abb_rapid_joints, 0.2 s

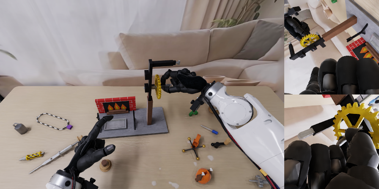R joints -64 -61 65 -73 -18 -28 10, 570 -83 252, -8 97 -22, -98 -11 -14, 5, tips -1 -143 195, 13 -153 193, -4 -123 119, -5 -129 104, 21 -117 96. L joints 116 -67 -73 -109 19 -8 11, 380 73 193, 26 -95 17, 95 23 -20, 94, tips -69 97 197, -43 217 202, -4 127 108, 4 136 94, 15 128 80. Camera 161 -10 622, 70 1 -72, 0 -100 -1
T_ROB_R: MoveAbsJ [-63.9,-61.4,65.4,-72.8,-18.1,-28.4,10.3], vmax, fine, tool0;
T_ROB_R: g_MoveTo 5.4;
T_ROB_R: Set_thumb [-1.0,-143.3,195.3];
T_ROB_R: Set_index [13.4,-152.7,193.2];
T_ROB_R: Set_middle [-3.8,-123.5,119.5];
T_ROB_R: Set_ring [-4.8,-128.7,103.8];
T_ROB_R: Set_little [20.5,-117.5,96.5];
T_ROB_L: MoveAbsJ [116.1,-66.9,-73.1,-109.5,19.2,-8.4,11.4], vmax, fine, tool0;
T_ROB_L: g_MoveTo 94.0;
T_ROB_L: Set_thumb [-68.6,97.2,197.3];
T_ROB_L: Set_index [-43.3,217.3,201.8];
T_ROB_L: Set_middle [-3.9,127.3,107.5];
T_ROB_L: Set_ring [4.4,135.9,93.9];
T_ROB_L: Set_little [14.8,127.9,80.2];

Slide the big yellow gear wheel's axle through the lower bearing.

T_ROB_R: MoveAbsJ [-63.9,-61.9,65.0,-73.2,-18.5,-27.9,10.1], vmax, fine, tool0;
T_ROB_R: g_MoveTo 0.0;
T_ROB_R: Set_thumb [-1.7,-143.9,195.2];
T_ROB_R: Set_index [13.3,-153.0,193.5];
